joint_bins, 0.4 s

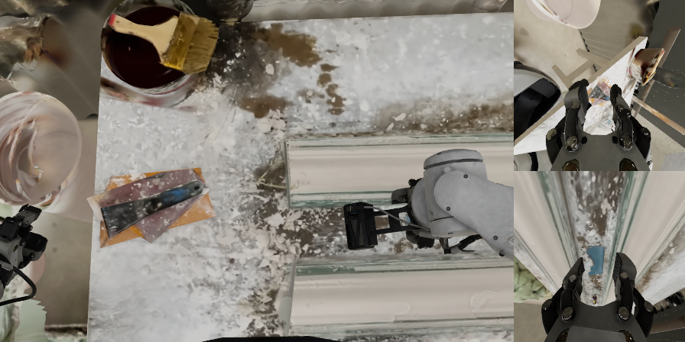R joints 25 -28 -37 -117 -22 -36 62, 332 -265 67, 0 2 -100, 100 7 0, 53. L joints 103 -82 -118 -132 32 57 -71, 340 340 94, 62 -18 -76, 73 -23 65, 37. Camera 210 -12 1086, 20 -1 -98, -3 -100 0

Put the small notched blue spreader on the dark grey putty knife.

128 146 122 132 111 114 122 115 128 128 128 128 128 128 128 80
